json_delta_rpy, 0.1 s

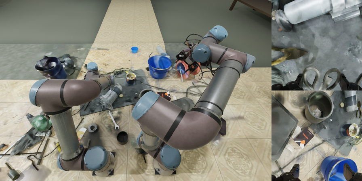R 523 -335 416, 33 22 -92, 60 70 39, 87. L 650 369 78, 20 19 -96, -73 68 -2, 73. Camera -124 -8 948, 63 -1 -77, -1 -100 0

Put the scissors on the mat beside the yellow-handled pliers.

{"left": {"position": {"x": 3.7, "y": 0.9, "z": -1.9}, "rotation": {"roll": 0.5, "pitch": -0.1, "yaw": -1.2}, "grip": 0.37}}
